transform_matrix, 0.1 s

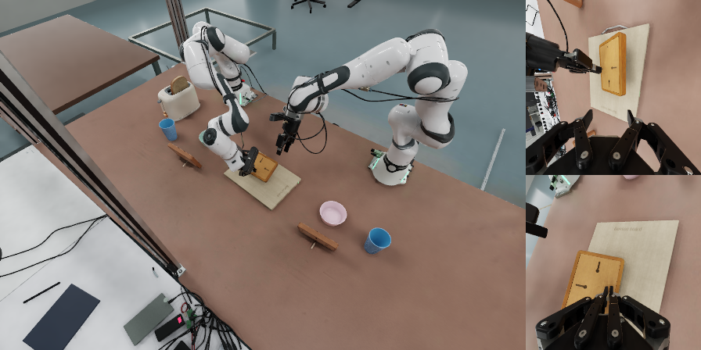R 422 -24 62, -43 25 -87, 90 24 -37, 7. L 310 68 154, 50 5 -87, -87 2 -50, 74. Camera 1017 493 1056, -48 -37 -80, -60 80 -1
right matrix: -0.116 0.896 -0.428 0.422 0.938 0.241 0.250 -0.024 0.328 -0.373 -0.868 0.062; gripper: 0.007
left matrix: 0.009 -0.868 0.497 0.310 -0.999 0.017 0.049 0.068 -0.051 -0.497 -0.866 0.154; gripper: 0.074

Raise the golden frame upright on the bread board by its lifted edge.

right matrix: -0.093 0.845 -0.526 0.422 0.920 0.275 0.279 -0.022 0.381 -0.458 -0.803 0.062; gripper: 0.000
left matrix: 0.006 -0.794 0.608 0.281 -0.999 0.016 0.030 0.052 -0.033 -0.607 -0.794 0.143
